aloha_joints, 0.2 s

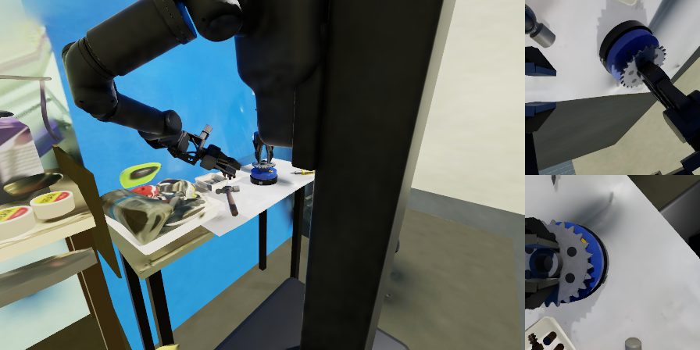R joints 73 -131 -27 -137 7 33 39, 246 -209 96, 1 0 -100, 59 81 1, 34. L joints -62 38 -100 -98 72 36 -40, 228 -22 107, -52 -69 -50, -71 2 71, 29. Camera -402 537 393, 62 -70 -35, -75 -66 0
[-1.090, 0.660, -1.740, -1.712, 1.257, 0.621, -0.702, 0.27, 1.278, -2.293, -0.471, -2.398, 0.114, 0.573, 0.676, 0.32]

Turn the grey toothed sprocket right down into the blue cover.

[-1.090, 0.660, -1.740, -1.712, 1.257, 0.621, -0.702, 0.28, 1.289, -2.316, -0.464, -2.380, 0.129, 0.555, 0.671, 0.00]
